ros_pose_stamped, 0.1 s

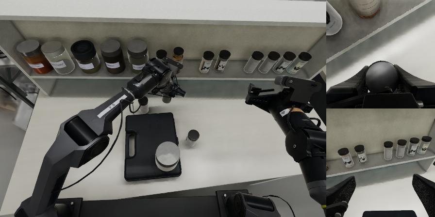R 301 -371 305, 89 -21 -40, -23 -97 -1, 99. L 433 -80 145, 38 -21 -90, -52 -85 -3, 42. Camera 14 -21 694, 51 -5 -86, -5 -100 3
right_pose: {position: {x: 0.3009, y: -0.3707, z: 0.3053}, orientation: {x: 0.831, y: -0.099, z: 0.544, w: 0.060}}
right_gripper: {position: 0.0988}
left_pose: {position: {x: 0.4330, y: -0.0803, z: 0.1449}, orientation: {x: 0.938, y: -0.268, z: 0.216, w: 0.048}}
left_gripper: {position: 0.0424}

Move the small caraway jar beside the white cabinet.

right_pose: {position: {x: 0.3008, y: -0.3707, z: 0.3053}, orientation: {x: 0.831, y: -0.098, z: 0.544, w: 0.060}}
right_gripper: {position: 0.0996}
left_pose: {position: {x: 0.4299, y: -0.1191, z: 0.1167}, orientation: {x: 0.912, y: -0.343, z: 0.215, w: 0.072}}
left_gripper: {position: 0.0000}
